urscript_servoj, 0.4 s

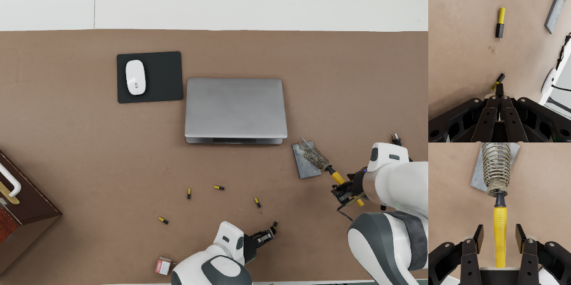R joints 2 -16 2 -146 1 131 -28, 428 -367 108, 0 0 -100, 54 -84 0, 50. L joints -68 20 -1 -120 -149 167 52, 286 -181 21, 21 -75 -63, 40 -52 75, 0. Camera 451 4 866, 12 -2 -99, -2 -100 2
servoj([0.0358, -0.2808, 0.0367, -2.5412, 0.0184, 2.2800, -0.4836]) # right
rq_move(109) # right
servoj([-1.1875, 0.3499, -0.0128, -2.0979, -2.6064, 2.9161, 0.9106]) # left
rq_move(254) # left

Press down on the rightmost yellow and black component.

servoj([0.0347, -0.2818, 0.0381, -2.5448, 0.0176, 2.2826, -0.4843]) # right
rq_move(111) # right
servoj([-1.1937, 0.3646, -0.0072, -2.0865, -2.6126, 2.9158, 0.9128]) # left
rq_move(255) # left
